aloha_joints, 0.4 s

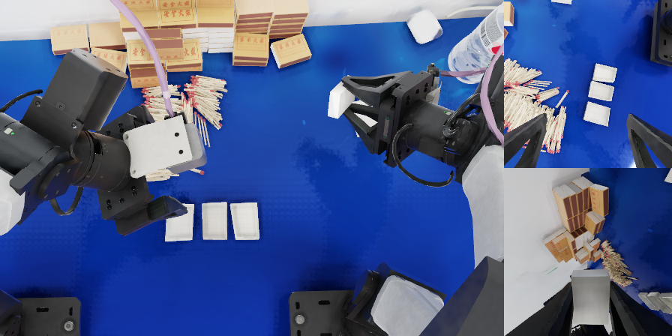R joints -26 72 33 -29 -56 51, 266 -202 136, 54 66 -51, -63 -8 -77, 32. L joints -32 68 37 -34 32 35, 167 20 119, 2 -63 -77, -96 -21 15, 79. Camera -2 0 852, 24 -10 -97, -3 -99 10
[-0.561, 1.190, 0.644, -0.597, 0.555, 0.613, 0.88, -0.451, 1.255, 0.573, -0.515, -0.984, 0.894, 0.35]

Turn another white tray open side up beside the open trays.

[-0.226, 1.195, 0.546, -0.020, 1.180, 0.447, 0.90, -0.077, 1.166, 0.407, 0.250, -1.263, 1.351, 0.29]
